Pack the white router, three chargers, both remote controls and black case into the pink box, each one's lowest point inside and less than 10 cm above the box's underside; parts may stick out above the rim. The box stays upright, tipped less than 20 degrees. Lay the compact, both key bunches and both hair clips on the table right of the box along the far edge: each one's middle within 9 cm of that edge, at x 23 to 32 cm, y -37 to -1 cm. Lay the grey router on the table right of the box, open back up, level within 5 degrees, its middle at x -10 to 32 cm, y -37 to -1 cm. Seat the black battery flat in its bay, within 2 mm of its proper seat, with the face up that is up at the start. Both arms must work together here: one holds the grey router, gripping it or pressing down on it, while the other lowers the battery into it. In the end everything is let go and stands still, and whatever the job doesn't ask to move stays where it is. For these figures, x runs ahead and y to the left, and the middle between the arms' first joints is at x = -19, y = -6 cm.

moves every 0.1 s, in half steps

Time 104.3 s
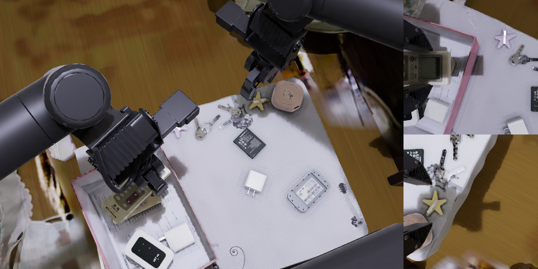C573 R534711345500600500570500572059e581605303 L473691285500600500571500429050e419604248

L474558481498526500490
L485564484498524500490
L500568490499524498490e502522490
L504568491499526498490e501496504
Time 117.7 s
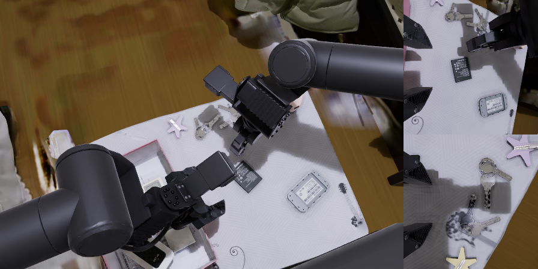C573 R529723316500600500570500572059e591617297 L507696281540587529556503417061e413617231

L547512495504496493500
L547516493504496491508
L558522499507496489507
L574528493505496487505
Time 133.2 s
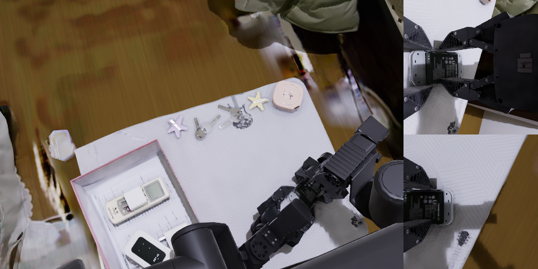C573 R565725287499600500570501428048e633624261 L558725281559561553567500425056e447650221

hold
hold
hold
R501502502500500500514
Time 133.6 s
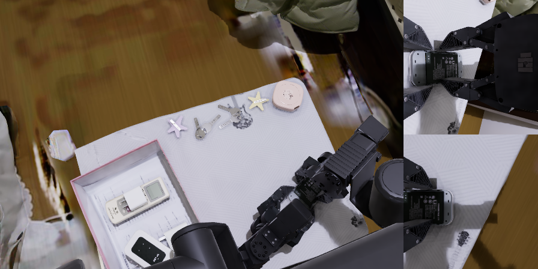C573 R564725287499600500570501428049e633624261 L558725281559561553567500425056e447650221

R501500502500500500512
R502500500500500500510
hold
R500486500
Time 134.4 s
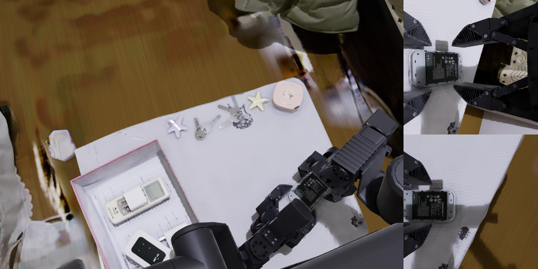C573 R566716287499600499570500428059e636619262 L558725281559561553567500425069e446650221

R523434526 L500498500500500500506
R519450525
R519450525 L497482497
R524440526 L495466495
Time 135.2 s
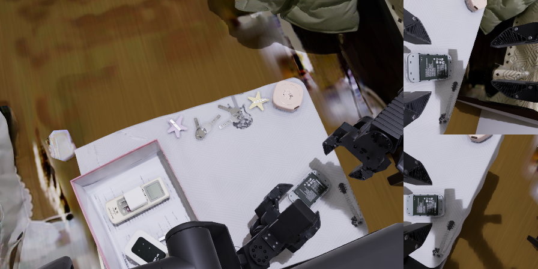C573 R574698295499600500570500428059e643602264 L555712279559561553567500425072e440647221

L497482497e494500490
L499484496
L499484496
L498484500
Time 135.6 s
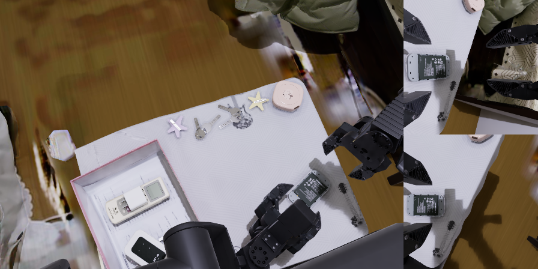C573 R574698295499600500570500428059e644602264 L555709278559561553567500425072e439647220

L498484500
L498490500
L500496500
hold
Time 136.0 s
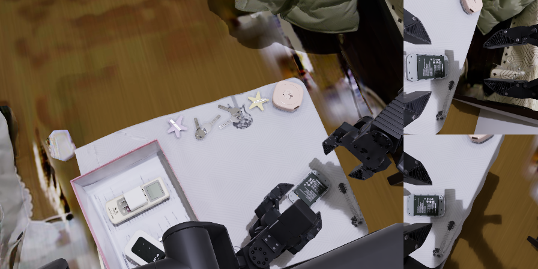C573 R574698295499600500570501428059e644602264 L555708278559561553567500425072e439647220

hold
hold
hold
hold
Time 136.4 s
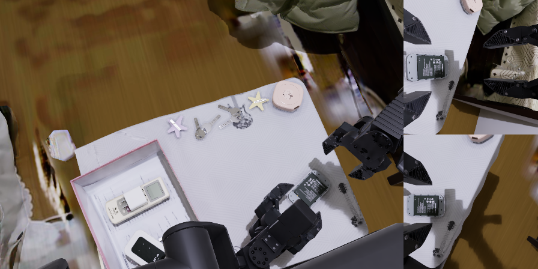C573 R574698295499600500570501428059e644602264 L555708278559561553567500425072e439647220

hold
hold
hold
hold
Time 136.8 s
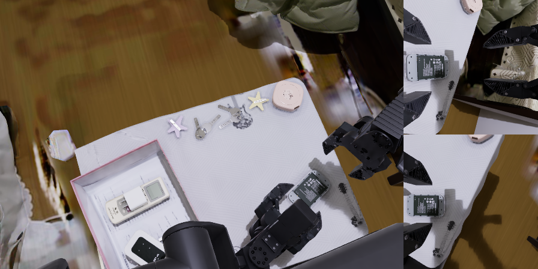C573 R574698295499600500570501428059e644602264 L555708278559561553567500425072e439647220

hold
hold
hold
hold
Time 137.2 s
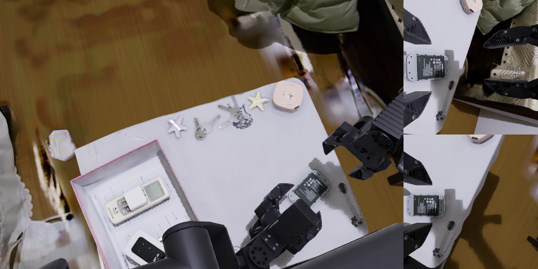C573 R574698295499600500570501428059e644602264 L555708278559561553567500425072e439647220

done
